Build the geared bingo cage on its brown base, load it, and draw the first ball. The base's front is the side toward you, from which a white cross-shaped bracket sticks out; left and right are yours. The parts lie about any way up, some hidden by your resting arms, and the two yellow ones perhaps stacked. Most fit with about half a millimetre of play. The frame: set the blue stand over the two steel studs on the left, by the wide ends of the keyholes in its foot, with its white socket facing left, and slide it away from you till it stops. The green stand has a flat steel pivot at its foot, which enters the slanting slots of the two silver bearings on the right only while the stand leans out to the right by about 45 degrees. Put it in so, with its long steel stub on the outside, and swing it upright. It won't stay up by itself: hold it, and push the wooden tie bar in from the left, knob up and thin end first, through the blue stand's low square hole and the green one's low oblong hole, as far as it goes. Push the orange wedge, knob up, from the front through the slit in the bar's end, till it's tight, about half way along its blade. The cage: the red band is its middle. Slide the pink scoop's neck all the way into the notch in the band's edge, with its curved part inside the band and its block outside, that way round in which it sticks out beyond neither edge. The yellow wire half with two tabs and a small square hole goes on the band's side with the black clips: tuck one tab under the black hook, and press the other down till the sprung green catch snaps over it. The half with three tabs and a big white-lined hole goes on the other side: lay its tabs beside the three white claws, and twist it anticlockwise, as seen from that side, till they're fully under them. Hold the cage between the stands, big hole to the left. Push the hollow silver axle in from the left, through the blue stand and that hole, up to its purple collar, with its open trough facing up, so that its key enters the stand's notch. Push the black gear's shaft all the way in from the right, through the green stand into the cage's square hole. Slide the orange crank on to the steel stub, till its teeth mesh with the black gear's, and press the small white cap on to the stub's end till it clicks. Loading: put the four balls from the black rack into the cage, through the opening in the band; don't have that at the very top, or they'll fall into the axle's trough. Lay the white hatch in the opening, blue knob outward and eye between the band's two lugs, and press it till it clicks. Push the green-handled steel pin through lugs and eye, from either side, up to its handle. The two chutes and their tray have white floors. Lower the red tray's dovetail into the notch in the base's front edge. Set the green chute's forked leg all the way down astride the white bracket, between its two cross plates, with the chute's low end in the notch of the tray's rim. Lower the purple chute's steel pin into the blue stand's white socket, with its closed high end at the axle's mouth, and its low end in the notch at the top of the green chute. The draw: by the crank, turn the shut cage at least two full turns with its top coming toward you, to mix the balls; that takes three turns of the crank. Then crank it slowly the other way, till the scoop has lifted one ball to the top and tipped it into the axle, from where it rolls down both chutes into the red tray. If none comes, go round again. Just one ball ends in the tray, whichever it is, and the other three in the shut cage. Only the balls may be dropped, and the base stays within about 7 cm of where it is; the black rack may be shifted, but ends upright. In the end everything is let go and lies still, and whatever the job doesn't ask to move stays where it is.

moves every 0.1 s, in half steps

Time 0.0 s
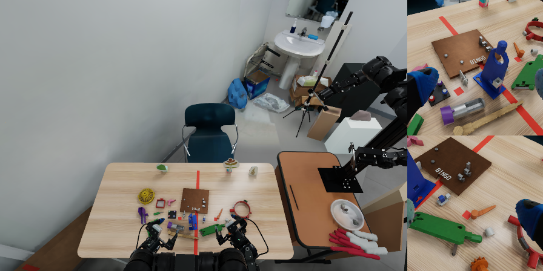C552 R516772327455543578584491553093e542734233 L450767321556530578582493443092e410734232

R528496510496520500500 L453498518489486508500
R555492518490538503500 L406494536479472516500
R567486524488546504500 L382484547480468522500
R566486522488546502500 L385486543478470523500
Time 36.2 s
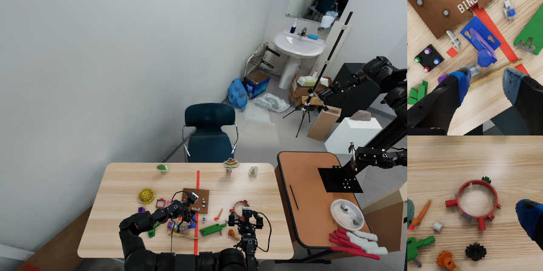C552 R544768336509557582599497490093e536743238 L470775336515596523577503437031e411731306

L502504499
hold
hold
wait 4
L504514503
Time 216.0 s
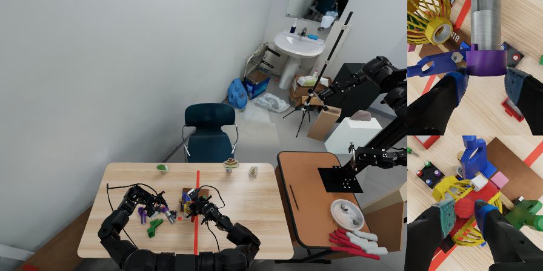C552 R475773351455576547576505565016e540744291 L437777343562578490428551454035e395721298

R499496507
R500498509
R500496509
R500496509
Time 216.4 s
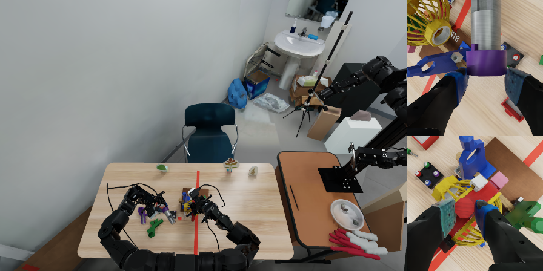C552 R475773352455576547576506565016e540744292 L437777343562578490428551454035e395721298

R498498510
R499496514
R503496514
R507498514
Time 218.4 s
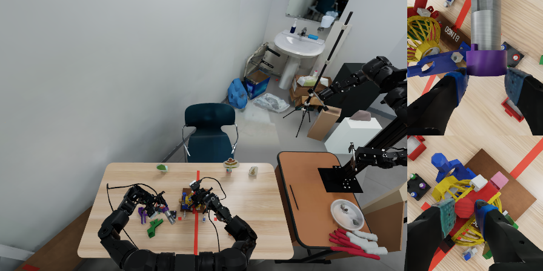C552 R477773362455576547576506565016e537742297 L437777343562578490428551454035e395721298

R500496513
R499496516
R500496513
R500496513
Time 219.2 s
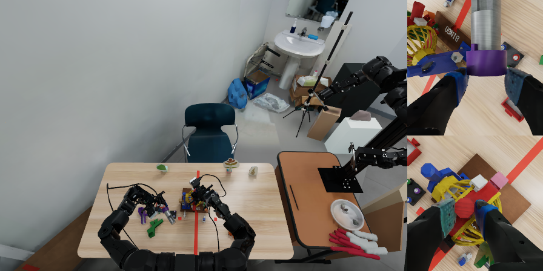C552 R477773366455576547576506565016e535741299 L437777343562578490428551454035e395721298

R499496507
R498496505
R497496504
R499496503
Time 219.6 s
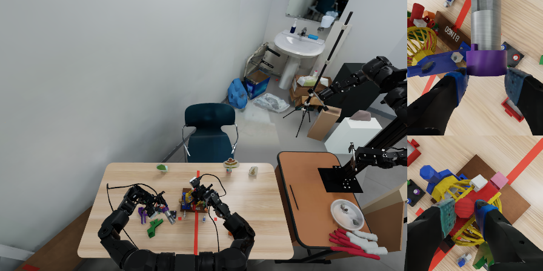C552 R477773367455576547576506565016e535741300 L437777343562578490428551454035e395721297

R499496503
R499496503
hold
hold
hold
hold
hold
R500498500
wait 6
L494512528508472494490
L489526556516444487490
L480536560515432485490
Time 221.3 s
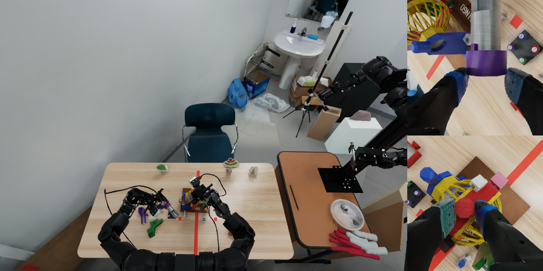C552 R477773367454576547576506565016e535741300 L438780351567573512445560443035e395724295

L474536559512432485490
L477534560512432485490
L478534561515432485490
L501528545513448486490
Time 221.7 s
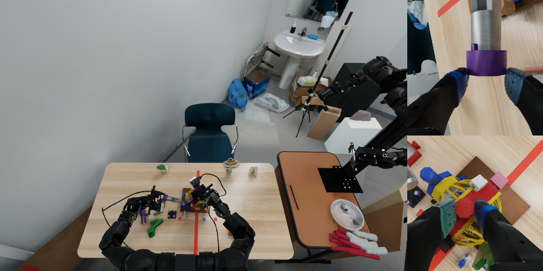C552 R477773367454576547576506565016e535741300 L433786364558564550483570431035e396731289

L520520530510462488490
L516510517505480493490
L513500507503494496490
L501496506
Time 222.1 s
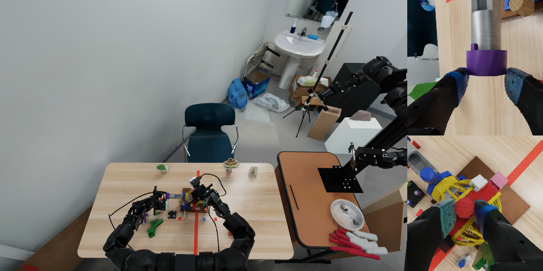C552 R477773367454576547576506565016e535741300 L435789366554560559494572431035e398735288

L500498504
hold
hold
L501496502
L501496502
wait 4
L504498500
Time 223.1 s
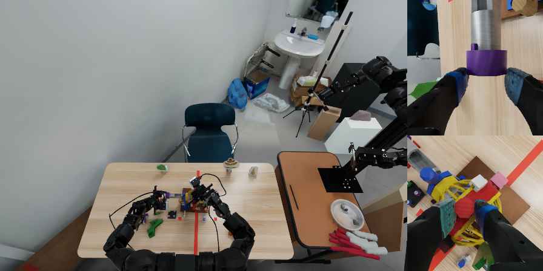C552 R477773367454576547576506565016e535741300 L436789367553560560495573432035e398735288

L511496499499500498490
L515496499
L514498497
L516498496497500499490
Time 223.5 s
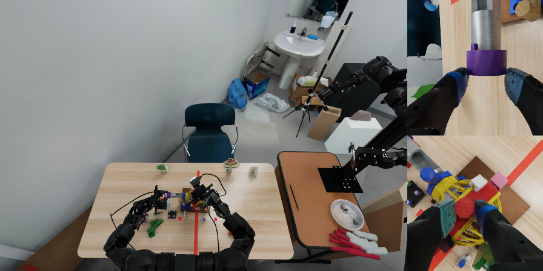C552 R477773367454576547576506565016e535741300 L437788367553559560495573432035e399736288

L512498496
L510500497
L506500499
L505500497
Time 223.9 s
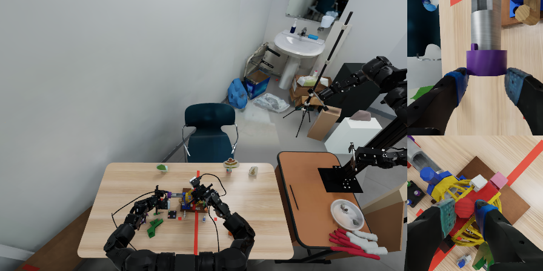C552 R477773367454576547576506565016e535741300 L438787367553560560496573431035e399736288

L504500498
L504502498
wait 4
L496504497496502502490
L494506494
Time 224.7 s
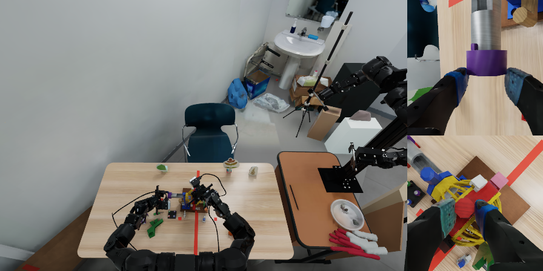C552 R477773367454576547576506565016e535741300 L439788366554560559495572430035e399736288

L496502497
L496502497498502501490
L496502497
hold
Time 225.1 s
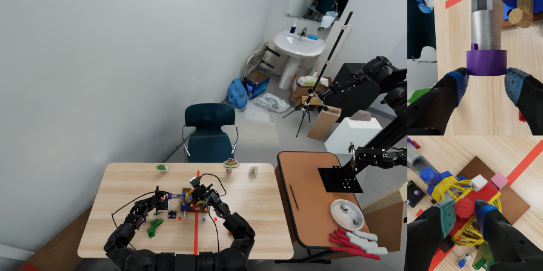C552 R477773367454576547576506565016e535741300 L439788366554561557495571430035e399736288

L496498502
hold
hold
hold
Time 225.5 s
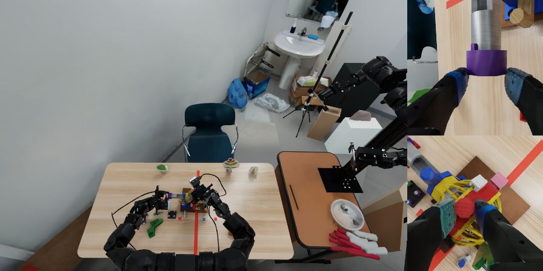C552 R477773367454576547576506565016e535741300 L439788366555561557494571430035e399736288

hold
L504502500
L508504498
L508502498
L509500500
L511500499
L512500498
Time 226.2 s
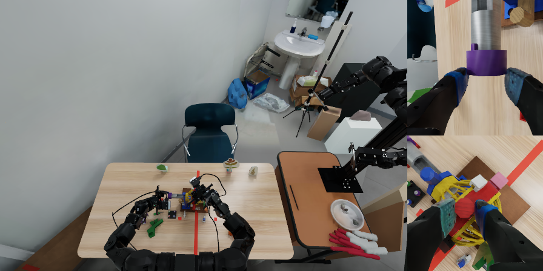C552 R477773367454576547576506565016e535741300 L439788366554562558494571430035e399736288

L515500499
L520500499500498500490
L521500498
L500500500
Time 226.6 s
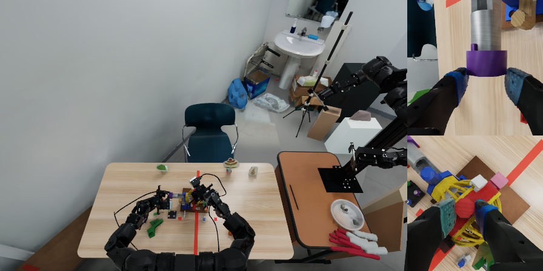C552 R477773367455576547576506565016e535741300 L441788366553562558494571430035e399736288

L500500500500500500490
hold
hold
hold
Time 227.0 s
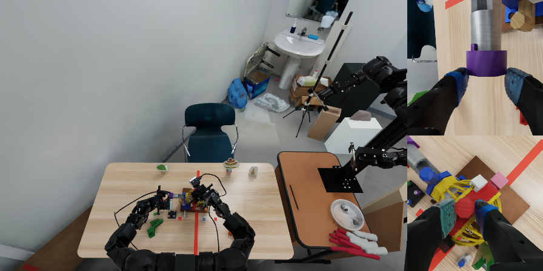C552 R477773367455576547576506565016e535741300 L441788366553562558494571430035e399736288

hold
hold
hold
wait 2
L502500499
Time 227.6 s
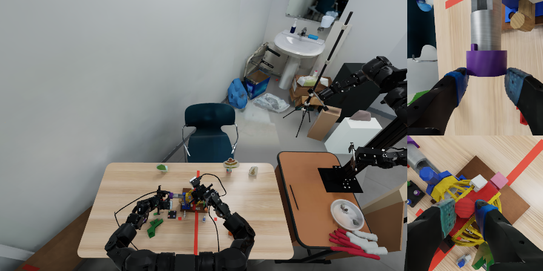C552 R477773367455576547576506565016e535741300 L441788366552562558494571430035e399736288

L502502499499498498490
L499500498
L496498497
L498498496
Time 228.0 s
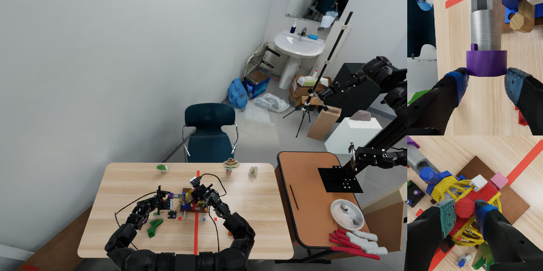C552 R477773367455576547576506565016e535741300 L441788366552562558495571429035e399736288

L501498497500500500490
L501502497
L504506498
L503504501
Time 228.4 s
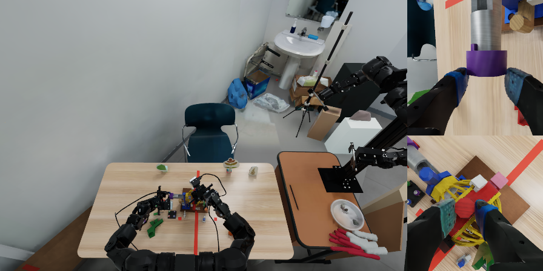C552 R477773367455576547576506565016e535741300 L441788366552562559495571429035e399737288

L501504502
L499502503
L500500504
L499498503
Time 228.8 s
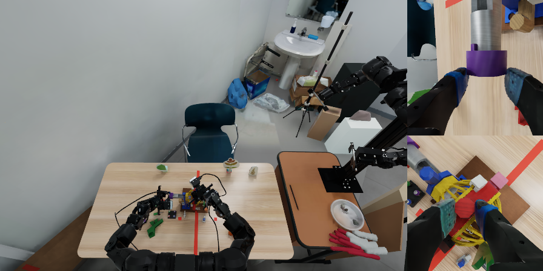C552 R477773367455576547576506565016e535741300 L441788366552562559495571429035e399736288

L500496500e493490504
L499500498e493490504
hold
hold
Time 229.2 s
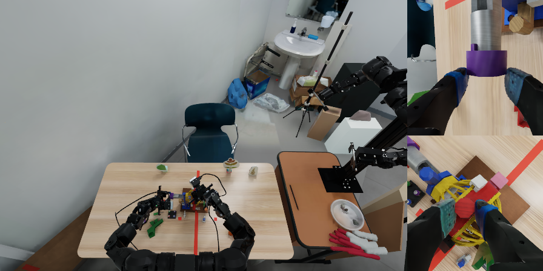C552 R477773367455576547576506565016e535741300 L442789366552562558496570429035e399736289

hold
hold
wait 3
L502500499
L508500498
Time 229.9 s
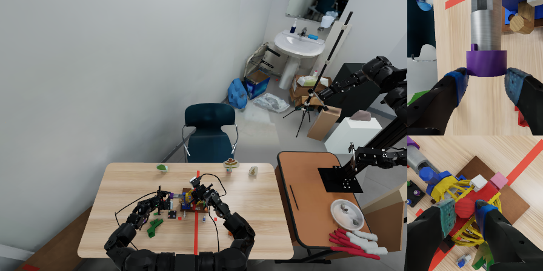C552 R477773367455576547576506565016e535741300 L442788366552562559495571429035e399736289

L510500497
L511502494
L513502495
L513502495
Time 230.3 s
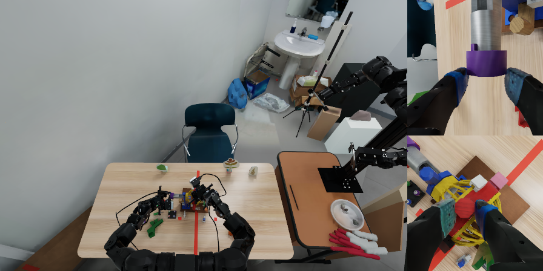C552 R477773367455576547576506565016e535741300 L442788366552562559495571430035e399736289

L512502496
L510502497
L507502496
L505502497
L507502496
L507502496
L505502497
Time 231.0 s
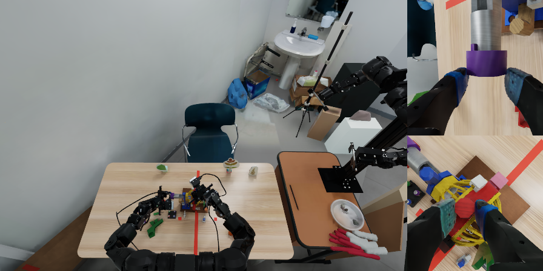C552 R477773367455576547576506565016e535741300 L442788366551562559495571430035e399736288

L505504497
L504504498
hold
hold
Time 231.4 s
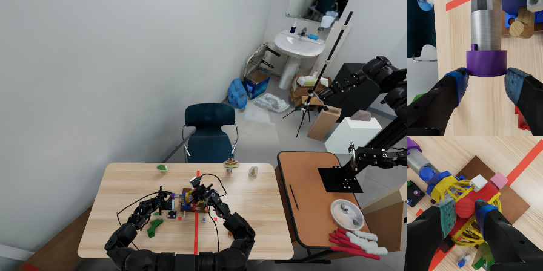C552 R477773367455576547576506565016e535741300 L443788366552562559495571430035e399736289

hold
L502500499
L504500500
L509500500
L514502497
L516502496
L517502498
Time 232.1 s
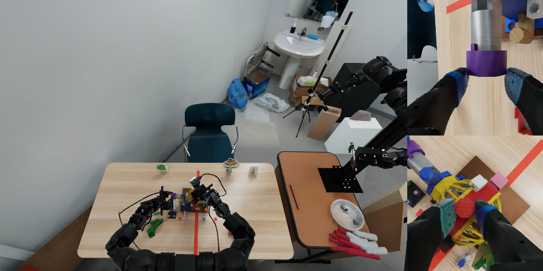C552 R477773367455576547576506565016e535741300 L445788366552562559496571430035e400737289

L517502498
L518498495
L520496491499504498490
L522494491497506495490
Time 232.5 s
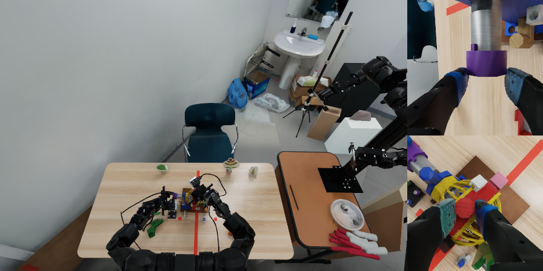C552 R477773367454576547576506565016e535741300 L447788365551562559495571430035e400737289

L520494491497504495490
L523494492
L526494493
L526494493e499496507
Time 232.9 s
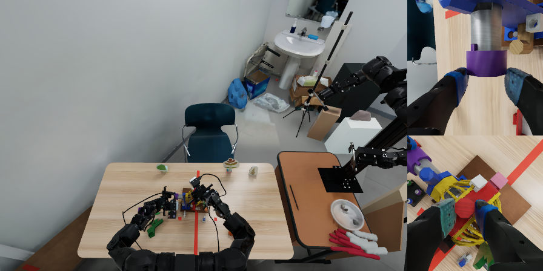C552 R477773367454576546576506565016e535741300 L449788365551562559496571429035e401737289

L526494493501502497490e499496507
L528494492
L529494491500506496490
L534494491499508494490
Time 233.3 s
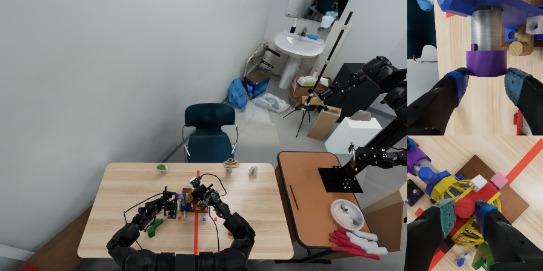C552 R477773367455576547576505565016e535741300 L449788365549563560495571430035e400737289

L538494491499508494490
L539492488498510492490
L500500500500500500490
hold
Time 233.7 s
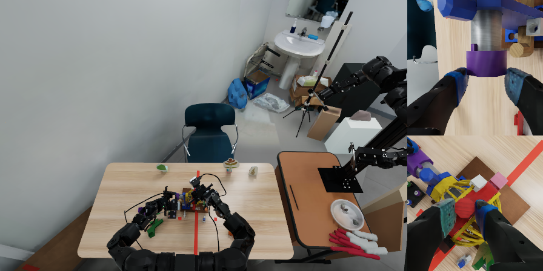C552 R477773367454575547576506565016e535741300 L450788365549563560495571430035e401737290

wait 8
L503498501
L505498502
L510498502
L515498499
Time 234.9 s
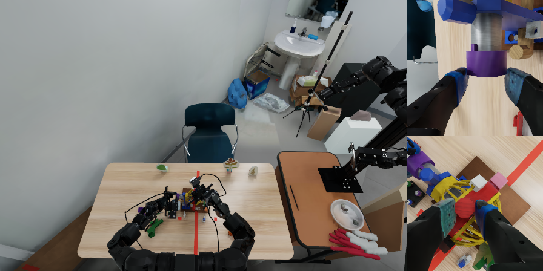C552 R477773367454576547576506565016e535741300 L451788365549563560495571430035e401737290

L513500500
L513498500
L516498501
L513498500
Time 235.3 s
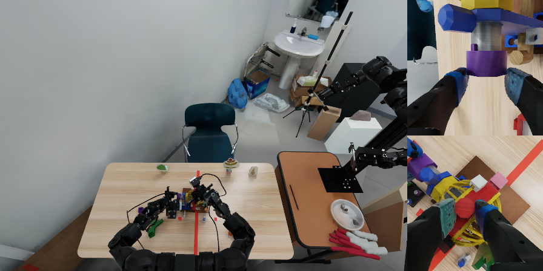C552 R477773367455576547576506565016e535741300 L452788365549563560495571430035e402738290

L518498500
L521498498
L522494495500504496490
L500500500500500500490
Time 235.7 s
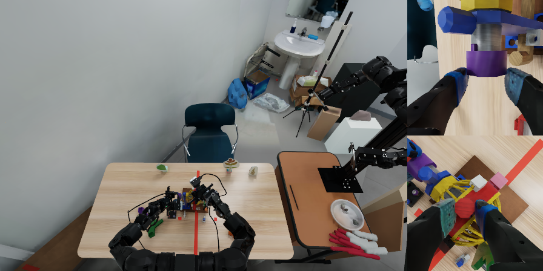C552 R477773367455576547576505564016e535741300 L453788365548563561495571430035e402738290

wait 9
L496500502
L491500505499504498490
L491500505
R505500502 L488500507
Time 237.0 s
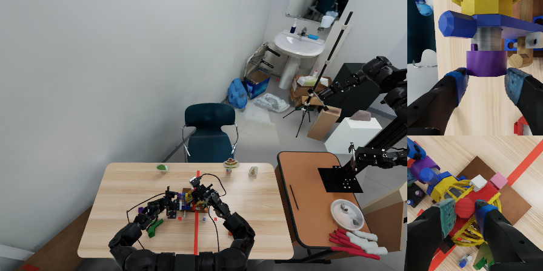C552 R476773367454576547576507564016e535741300 L453788365551562559495571430035e402738290

R505500502 L487500505
R505500502 L488498504
R505500502 L491500505499500503490
L491500505
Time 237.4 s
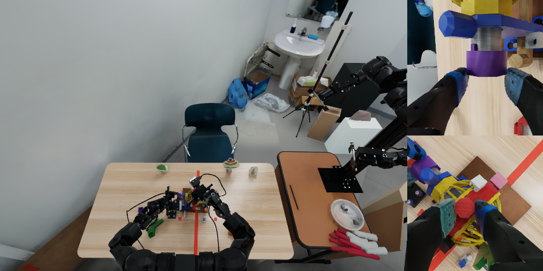C552 R476773367454576547576506565016e535741300 L453788365552563558494571429035e402737291

L491498505
L491498505
L493500504
L493500504
L495498503
L496498502
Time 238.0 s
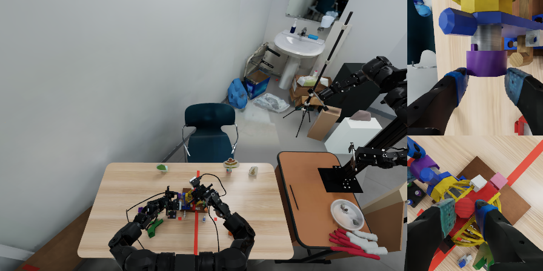C552 R477773367454576547576506565016e535741300 L453788365551563558494570429035e402737291

hold
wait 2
L504500500
L511502499502500499490
L512502498
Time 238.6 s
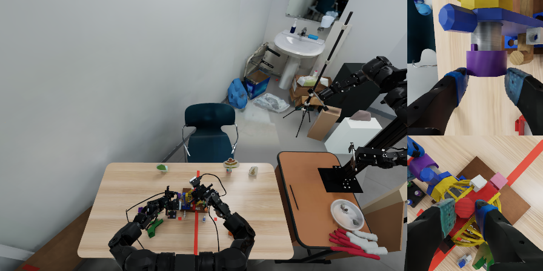C552 R477773367454576547576506565016e535741300 L452788365551563559494571429035e402737291

L510504497
L510502497
L512502498
L516502496
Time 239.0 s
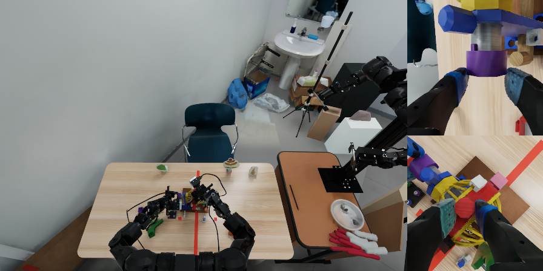C552 R477773367454576547576506565016e535741300 L453788365550563559494571430035e402737291

L519502497
L522502495
L522504495
L520502496
